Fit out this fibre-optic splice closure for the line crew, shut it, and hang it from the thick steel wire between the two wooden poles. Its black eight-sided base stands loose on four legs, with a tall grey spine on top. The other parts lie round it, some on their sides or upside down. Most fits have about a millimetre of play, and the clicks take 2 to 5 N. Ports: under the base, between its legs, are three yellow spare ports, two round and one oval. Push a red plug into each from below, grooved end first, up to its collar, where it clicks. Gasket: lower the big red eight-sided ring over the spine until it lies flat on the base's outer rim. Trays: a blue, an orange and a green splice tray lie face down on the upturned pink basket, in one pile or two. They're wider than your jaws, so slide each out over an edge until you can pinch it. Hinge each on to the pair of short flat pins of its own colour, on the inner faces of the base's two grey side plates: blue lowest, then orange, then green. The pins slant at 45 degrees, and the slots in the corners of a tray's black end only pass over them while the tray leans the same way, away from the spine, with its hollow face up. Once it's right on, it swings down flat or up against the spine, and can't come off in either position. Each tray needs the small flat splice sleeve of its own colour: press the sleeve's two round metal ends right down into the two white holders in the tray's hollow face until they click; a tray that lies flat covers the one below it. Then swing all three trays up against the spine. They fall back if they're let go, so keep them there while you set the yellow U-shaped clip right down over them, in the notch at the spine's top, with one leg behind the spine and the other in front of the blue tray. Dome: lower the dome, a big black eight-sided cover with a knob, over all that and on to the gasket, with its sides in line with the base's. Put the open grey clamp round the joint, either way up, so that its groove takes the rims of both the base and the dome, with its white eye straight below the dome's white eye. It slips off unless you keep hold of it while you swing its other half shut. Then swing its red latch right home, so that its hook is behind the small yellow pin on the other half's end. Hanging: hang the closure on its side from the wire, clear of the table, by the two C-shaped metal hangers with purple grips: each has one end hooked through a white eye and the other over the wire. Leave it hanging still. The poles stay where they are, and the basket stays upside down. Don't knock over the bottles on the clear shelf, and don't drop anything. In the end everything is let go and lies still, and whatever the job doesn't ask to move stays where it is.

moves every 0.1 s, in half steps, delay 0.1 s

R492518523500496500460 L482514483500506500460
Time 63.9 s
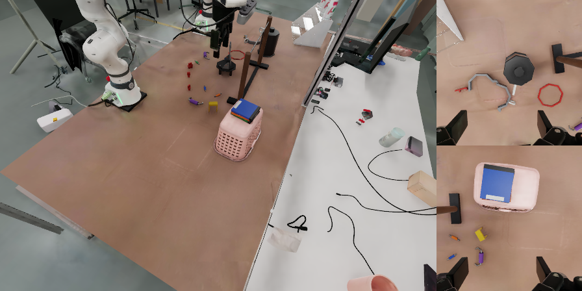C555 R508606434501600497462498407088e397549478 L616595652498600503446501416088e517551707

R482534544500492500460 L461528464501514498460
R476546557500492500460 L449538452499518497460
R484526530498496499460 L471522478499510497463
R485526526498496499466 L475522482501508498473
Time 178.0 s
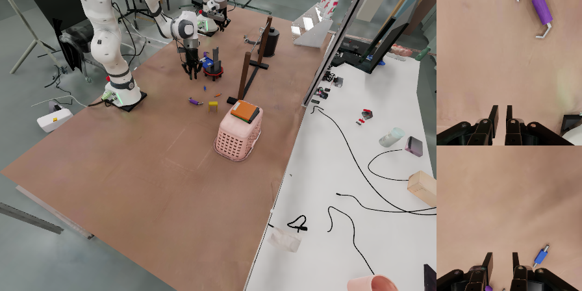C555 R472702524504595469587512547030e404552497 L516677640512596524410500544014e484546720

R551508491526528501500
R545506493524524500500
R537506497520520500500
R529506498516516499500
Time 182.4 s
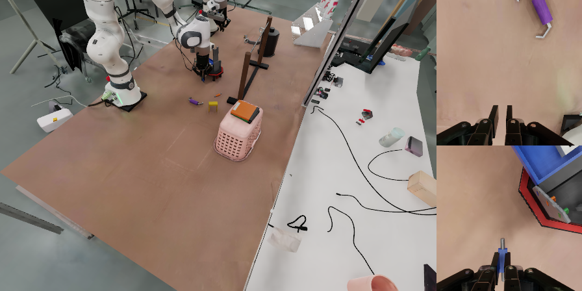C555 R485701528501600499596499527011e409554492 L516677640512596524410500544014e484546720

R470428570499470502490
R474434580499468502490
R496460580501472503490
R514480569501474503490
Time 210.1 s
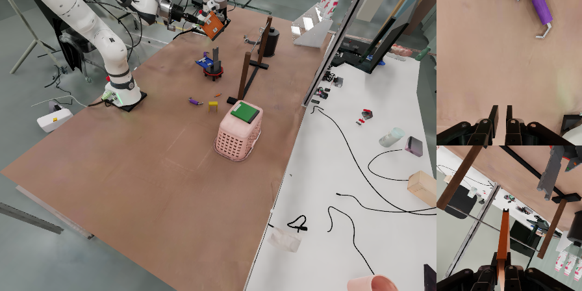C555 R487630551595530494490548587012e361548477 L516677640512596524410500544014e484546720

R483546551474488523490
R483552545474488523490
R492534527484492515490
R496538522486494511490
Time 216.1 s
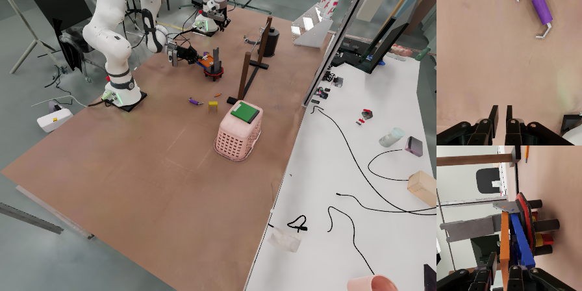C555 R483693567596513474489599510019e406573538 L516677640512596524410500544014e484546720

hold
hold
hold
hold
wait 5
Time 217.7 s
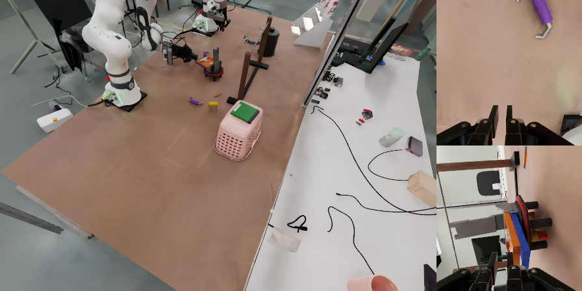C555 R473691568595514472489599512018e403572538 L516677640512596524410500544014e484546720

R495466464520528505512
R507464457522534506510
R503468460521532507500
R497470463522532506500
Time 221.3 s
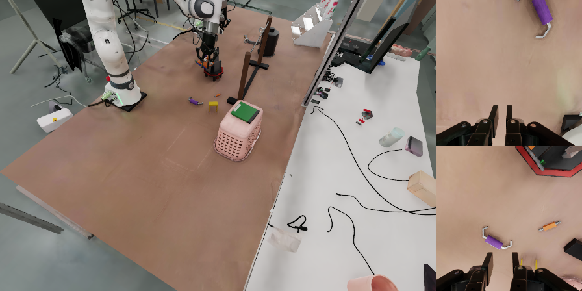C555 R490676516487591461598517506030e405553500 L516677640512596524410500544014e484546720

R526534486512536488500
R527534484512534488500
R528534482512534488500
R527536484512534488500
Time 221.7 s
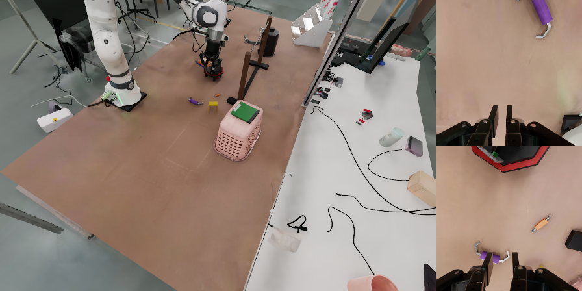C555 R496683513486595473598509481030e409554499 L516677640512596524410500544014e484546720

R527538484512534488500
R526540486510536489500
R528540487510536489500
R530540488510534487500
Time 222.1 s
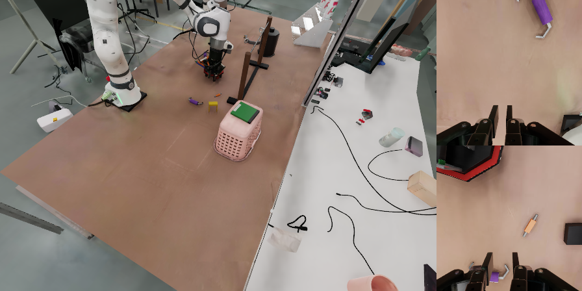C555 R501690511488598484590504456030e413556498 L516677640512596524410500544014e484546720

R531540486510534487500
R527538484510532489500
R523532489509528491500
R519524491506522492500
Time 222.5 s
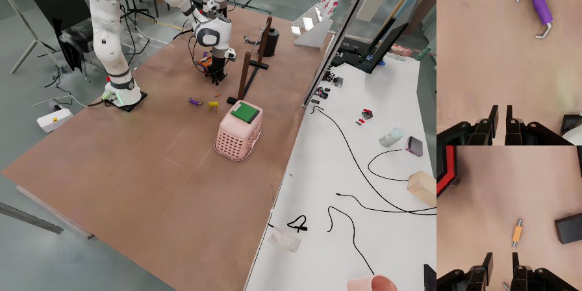C555 R507698508494600494577501436030e418559497 L516677640512596524410500544014e484546720

R509514495503512495500
R507512494502510496500
R510512493504512497500
R512516493504512495500
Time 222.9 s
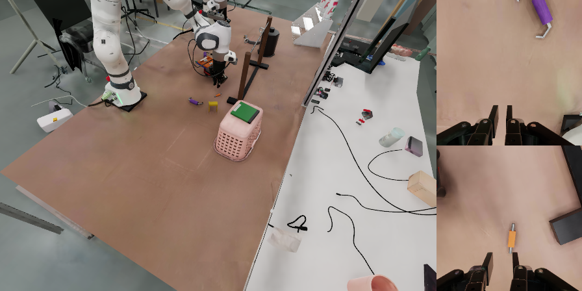C555 R509701507497600497570500428030e420560497 L516677640512596524410500544014e484546720

R512516493503510495500
R509514495503510495500
R507512494502510496500
R507510494504508497500
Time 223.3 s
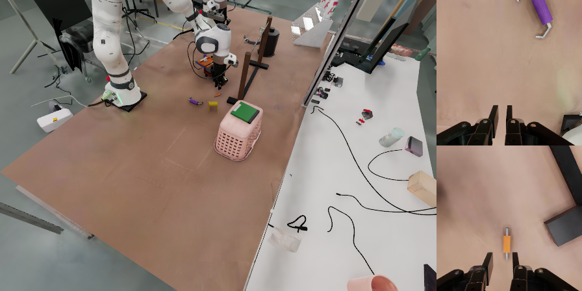C555 R511703506500600499564500423030e422561497 L516677640512596524410500544014e484546720

R504506495
R503504499
hold
hold
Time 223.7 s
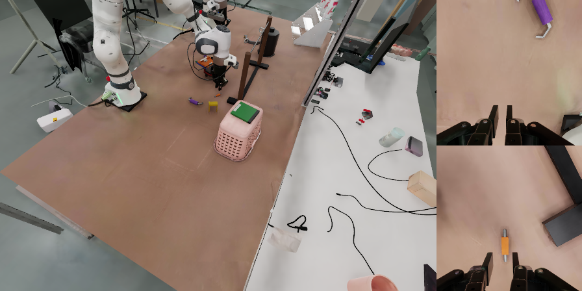C555 R512704506500600501562500422030e422562497 L516677640512596524410500544014e484546720

R502502496
R502502496
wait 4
R500522500
R500546500
R499554502
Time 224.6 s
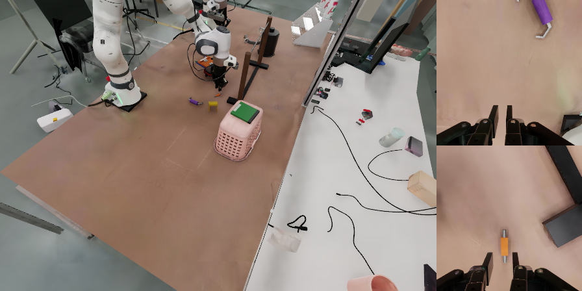C555 R512707506500600500562500422030e423562497 L516677640512596524410500544014e484546720

R502542501
R504522502
R502520501
R501516503
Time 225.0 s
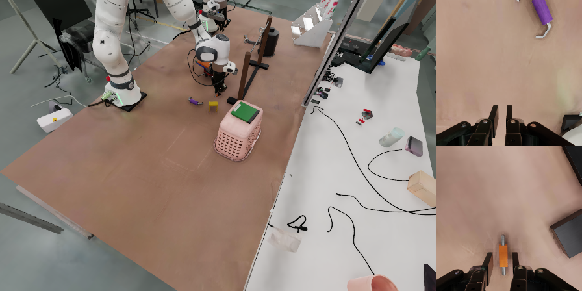C555 R512715506500600500562500422030e428566498 L516677640512596524410500544014e484546720

R499510502
R502504501
R500504500
R500504500500500500470
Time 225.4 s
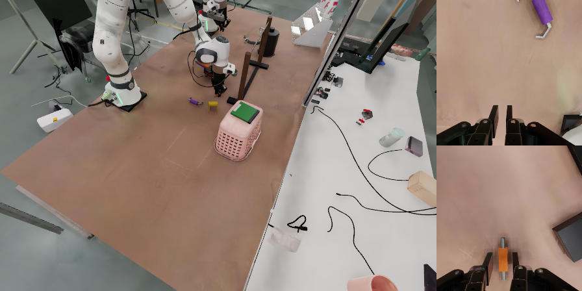C555 R512717506501600500562500422030e430568498 L516677640512596524410500544014e484546720

R500502500500500500470
R500500500500500500473
R500500500500500500484
R499500502500500500489
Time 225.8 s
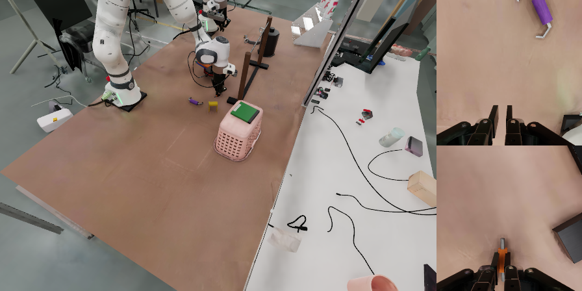C555 R512717506501600500562500422012e430568498 L516677640512596524410500544014e484546720

R499500502500500500489
R499500502500500500489
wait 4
R490472502500496500490
R482444505500492500490
R458442514500480500490
R439464518499472502490
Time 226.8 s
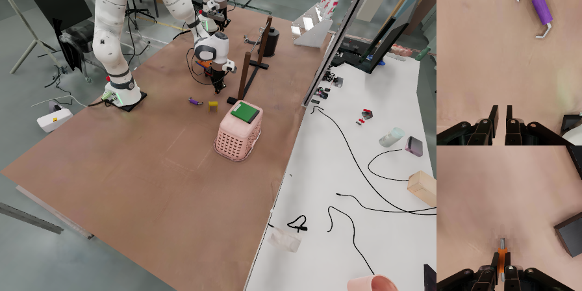C555 R510711507501600501566500425012e426564498 L516677640512596524410500544014e484546720

R446494517498476499490
R452490517499476497490
R447480519500470500490
R450482517500476500490
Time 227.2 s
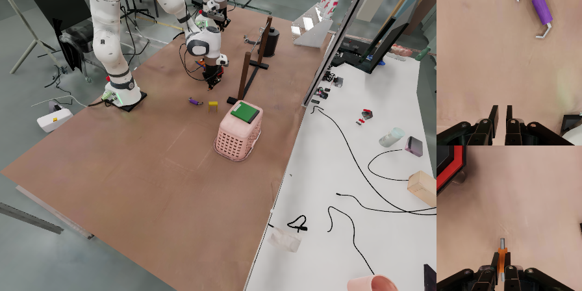C555 R498708512500600500580500439012e418558497 L516677640512596524410500544014e484546720

R454484518501474498490
R450486523501468498490
R458488520500478500490
R461482522498476499490
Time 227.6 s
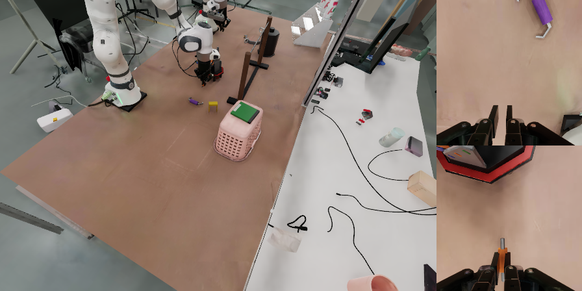C555 R487705517500600501590500456012e410554496 L516677640512596524410500544014e484546720

R460482523498466499490
R449478538500462500490
R455474539501462498490
R472478540501462498490
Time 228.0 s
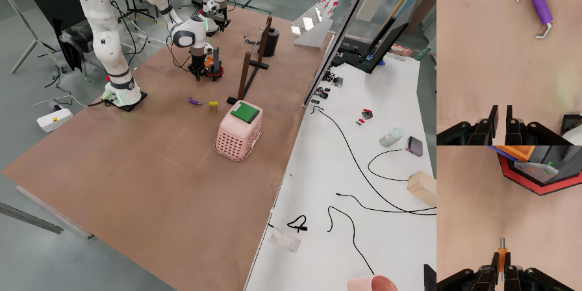C555 R479701523500600501598500480012e402551495 L516677640512596524410500544014e484546720

R478480543498462499490
R489478548498462499490
R498476547498462499490
R514478551500462500490
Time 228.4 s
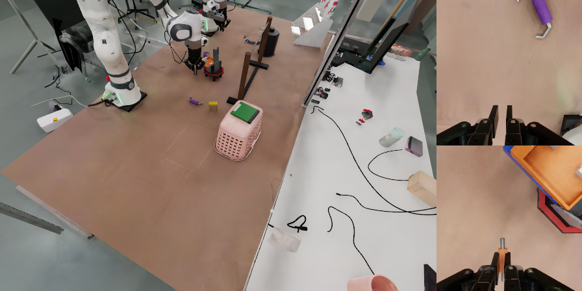C555 R474697533501600501600499508012e398550496 L516677640512596524410500544014e484546720

R519478553497462501490
R530480558497462501490
R535480558498462499490
R524488533500478500490
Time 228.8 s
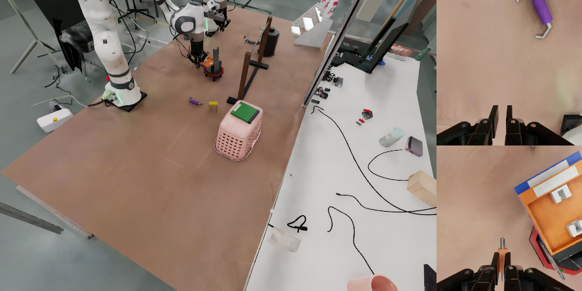C555 R478693545501600500593499536012e399551498 L516677640512596524410500544014e484546720

R525488532498480499490
R533484542498470499490
R532486541498476499490
R530490534497480501490
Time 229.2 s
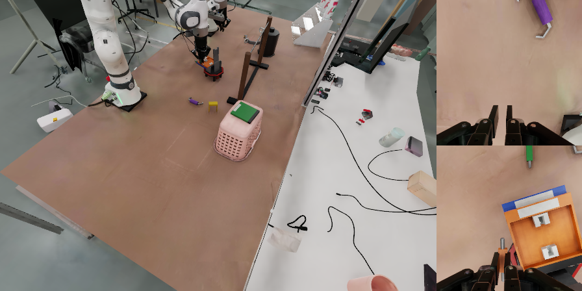C555 R484690553502600500585498553012e403552501 L516677640512596524410500544014e484546720

R529490529498478499490
R531486537498480499490
R526490525497486501490
R519500516498488499490
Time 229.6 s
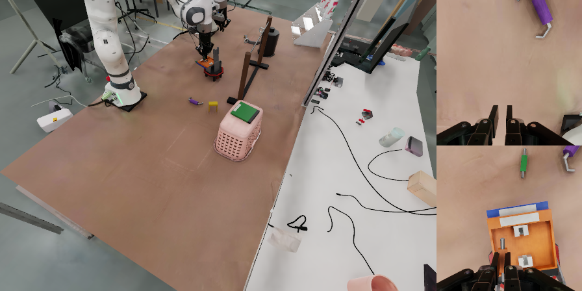C555 R489688559502600500577499564012e407554503 L516677640512596524410500544014e484546720

R516504514500490500490
R514508513500492500490
R515506511498492499490
R513504510498492499490
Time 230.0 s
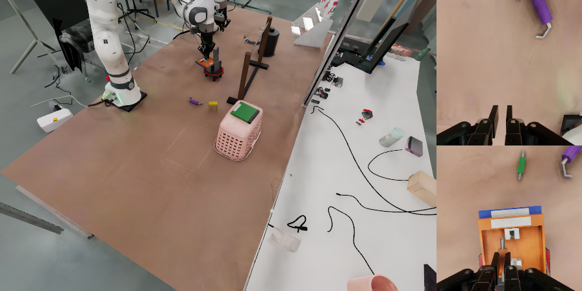C555 R492689563501600500572499570012e410556505 L516677640512596524410500544014e484546720

R511502510498494499490
R513502510500494500490
R512504508
R507502503
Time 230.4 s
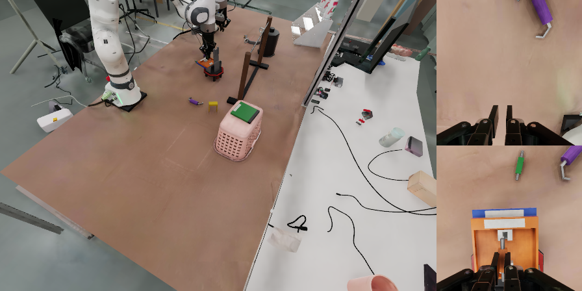C555 R493690565502600499569499573012e412558506 L516677640512596524410500544014e484546720

hold
R503496499
R503496499
hold
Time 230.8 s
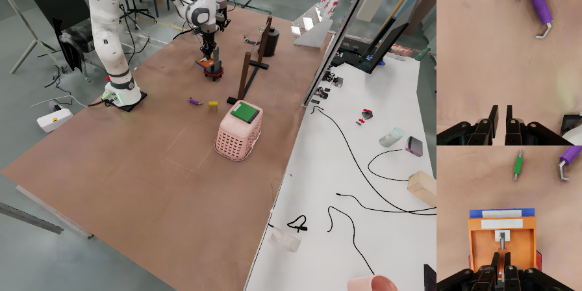C555 R494690565502600499569499573012e413558507 L516677640512596524410500544014e484546720

hold
hold
hold
R498512499500498500490
R496524498
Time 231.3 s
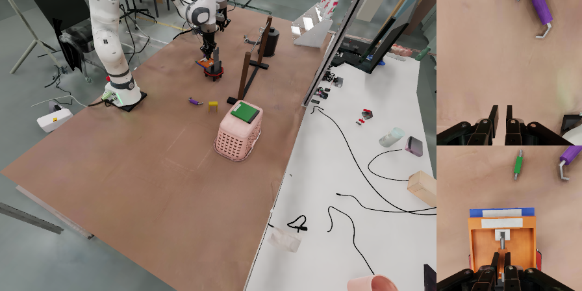C555 R494690565502600499568499573012e413558506 L516677640512596524410500544014e484546720

R497524501
R502520501
R502514501
R502514501
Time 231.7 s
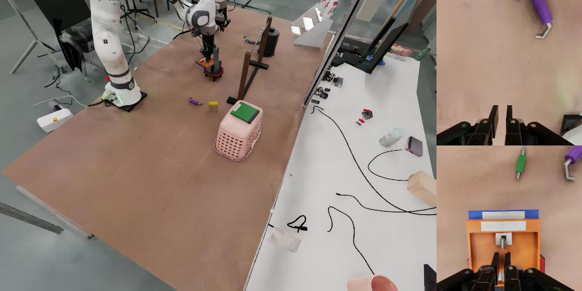C555 R493694565501600499568500574012e415559507 L516677640512596524410500544014e484546720

R502514501
R502512501
R501516498
R501520498
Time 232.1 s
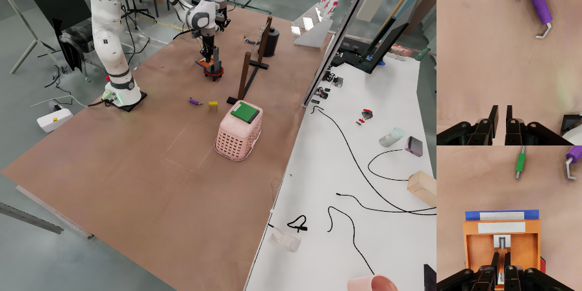C555 R494696565502600499568499574012e416560507 L516677640512596524410500544014e484546720

R501514498
R501510498
R501510498
R501510498
R501510498
R501510498
R501510498
R501510498
R501510498
R501510498
R501510498
R501510498
R501510498
R501506498
R501502498
R500502500500498500514
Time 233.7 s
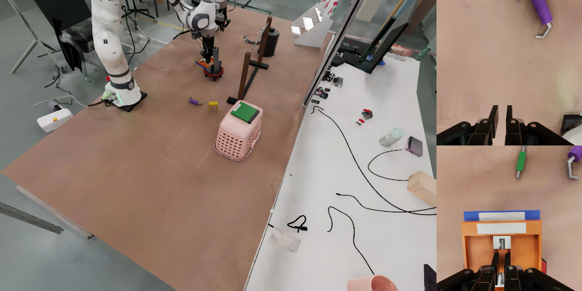C555 R494697565502600499568500574012e416560508 L516677640512596524410500544014e484546720

R501502498500498500507
R501502498500500500507
hold
hold
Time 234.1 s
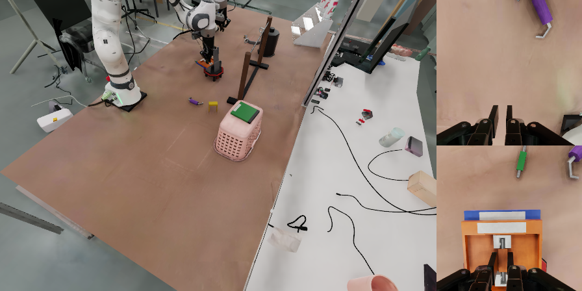C555 R494697565502600499567500574018e416560508 L516677640512596524410500544014e484546720

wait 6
R500474500
R500448500
R500414496500506500538
R499402493499510502538
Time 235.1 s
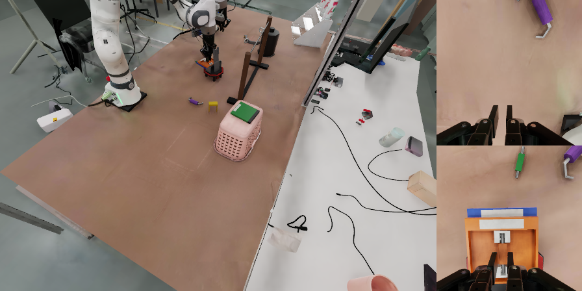C555 R494691565502600499568499573020e413558506 L516677640512596524410500544014e484546720

R501400487499514502535
R504398486500518500525
R503394484500518500515
R500394485499518502506
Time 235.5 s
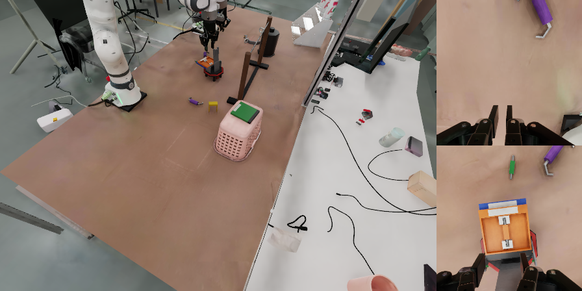C555 R495670562503600499576499565053e404553502 L516677640512596524410500544014e484546720

R502396486501518503500
R505396485502518501500
R503396484500518500500
R500394485499518502500
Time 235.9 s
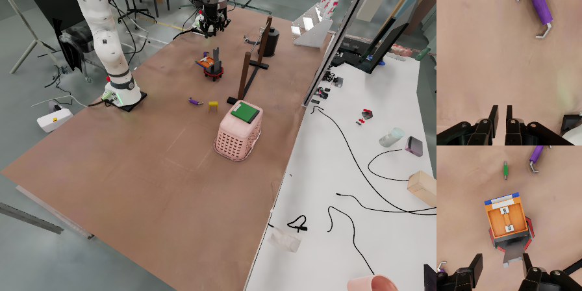C555 R497649559502600499584499554056e397550498 L516677640512596524410500544014e484546720

R501394487499518502500
R503396484502518501500
R503396484500518500500
R500394485499518502500
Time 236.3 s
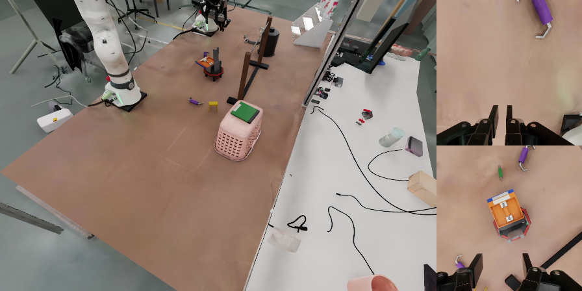C555 R498628556502600499591498542056e393549496 L516677640512596524410500544014e484546720

R502394486499520502500
R505394485499520502500
R505396485500518500500
R505394485499518502500
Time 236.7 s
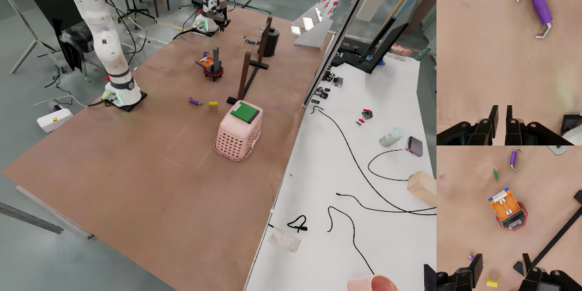C555 R499606553502600499596498529056e393549496 L516677640512596524410500544014e484546720

R501438489499510502500
R500480496
R499510502
hold
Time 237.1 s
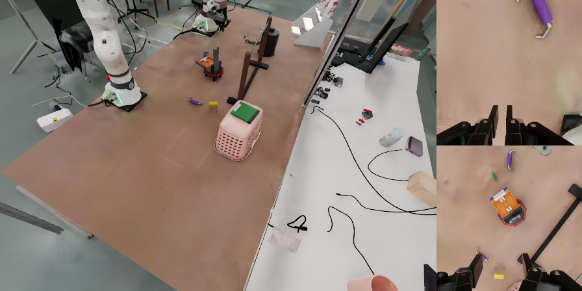C555 R499596551501600499597499523056e396549497 L516677640512596524410500544014e484546720

R496492500
R498494499
hold
hold
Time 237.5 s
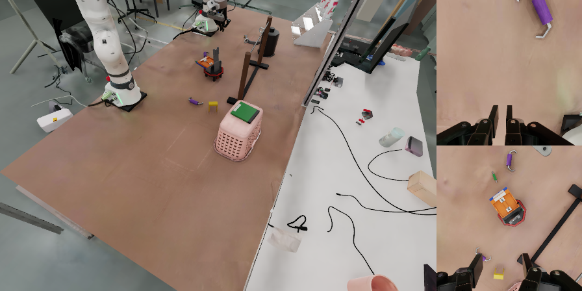C555 R499596551501600499597499523056e396549496 L516677640512596524410500544014e484546720

hold
R504500497500502500500e500500500
R515506487500510500500e505502498
R531512472502522501500e514504498
R549520457503534499500e523506498
R561524445503542499500e529508496
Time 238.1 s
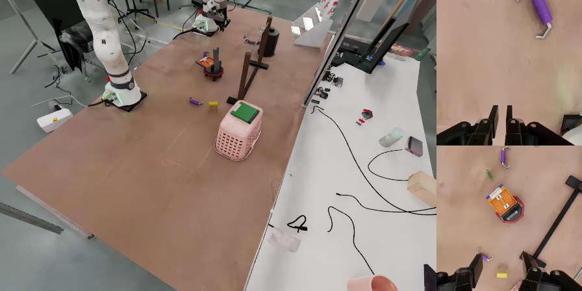C555 R503597547501600499599499511056e398550496 L516677640512596524410500544014e484546720

R568530435503550499500e536510495
R575534420504558500500e542514491
R580540405504564500500e546516486
R579544391504568500500e548518483
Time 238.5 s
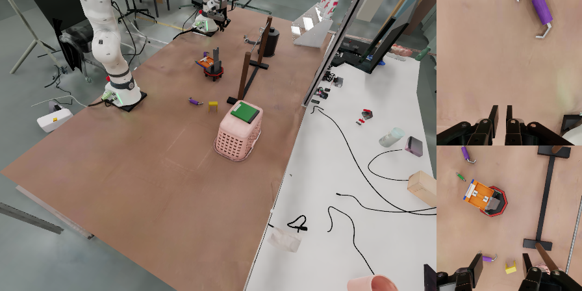C555 R518604531501600500596499471056e405552494 L516677640512596524410500544014e484546720

R579546382502572501500e550520479
R573550371502576501500e551522475
R570552360503578499500e549524470
R561554354503578499500e543524465
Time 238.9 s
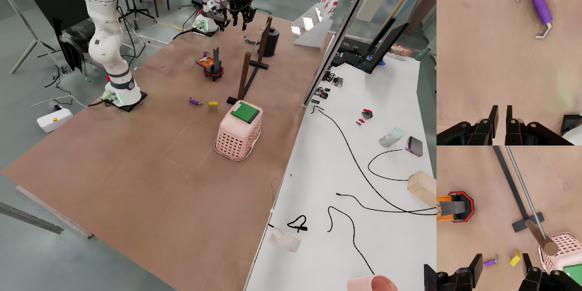C555 R534615503501600500566500425056e415556489 L516677640512596524410500544014e484546720

R550556351503578499500e543526460
R542556349500576500500e542528458
R533556350500574500500e536528457
R523552356500570500500e531528457
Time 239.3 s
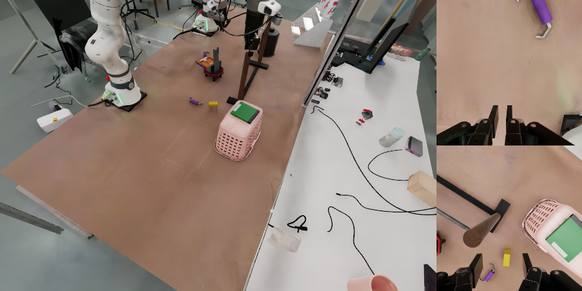C555 R543627470501600500513500401056e423562480 L516677640512596524410500544014e484546720

R515550364501566498500e526526459
R507546375501560498500e519524460
R501542390500552500500e517522464
R497536406500544500500e515520467
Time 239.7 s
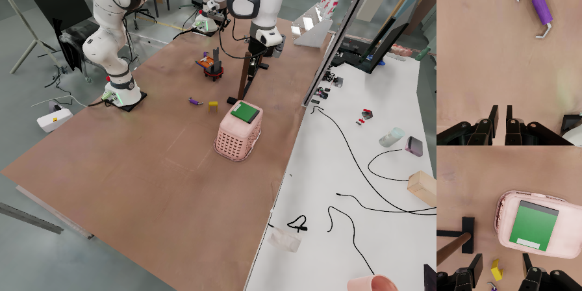C555 R545637441501600500466500406056e428567472 L516677640512596524410500544014e484546720

R497528426498536499500e509516476
R496518447498526499500e506510483
R499510473500514500500e504506491
R502504490e504504497
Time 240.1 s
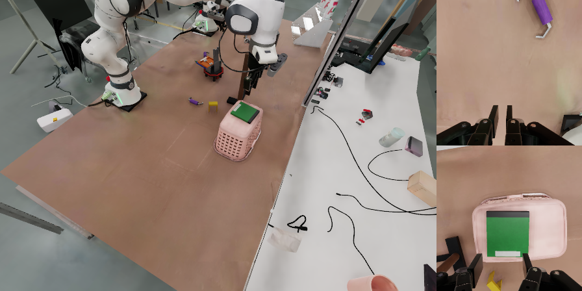C555 R544643427500600499445500417056e430570467 L516677640512596524410500544014e484546720

hold
hold
hold
hold
R499528502
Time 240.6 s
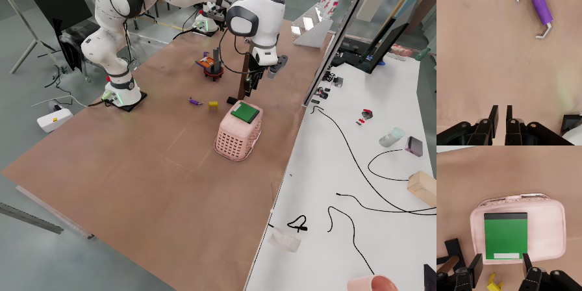C555 R544643426500600499444500417056e431571466 L516677640512596524410500544014e484546720

R500550500
R501560498
R503532499
R502518501
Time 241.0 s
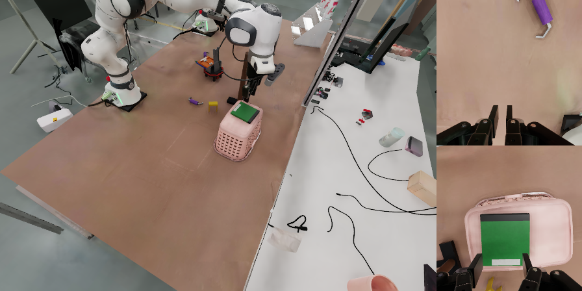C555 R544652426500600500444500417056e431571466 L516677640512596524410500544014e484546720

R500520500
R500528500
R502524501
R502516501
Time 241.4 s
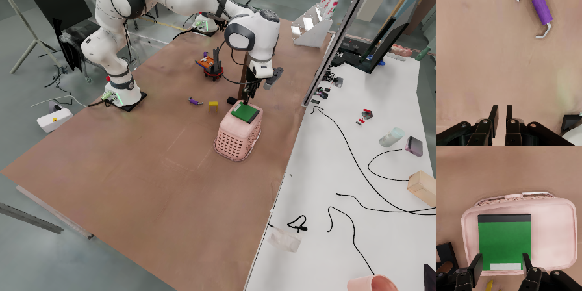C555 R544656426500600499444500417056e432572466 L516677640512596524410500544014e484546720

R502516501
R503518499
R503516499
R500514500
